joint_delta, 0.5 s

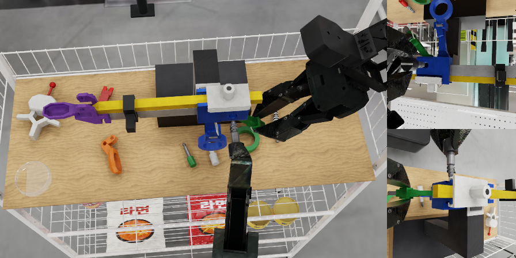R joints -88 -35 119 -66 -61 0 52, 547 -92 130, -2 66 -75, 100 2 -1, 18. L joints 0 9 -61 -104 89 -51 8, 472 -44 188, 98 -18 -1, 1 2 100, 21. Camera 239 38 774, 43 -3 -90, -8 -100 0

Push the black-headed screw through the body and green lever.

R490495500488498506503482 L500500500500500500500479
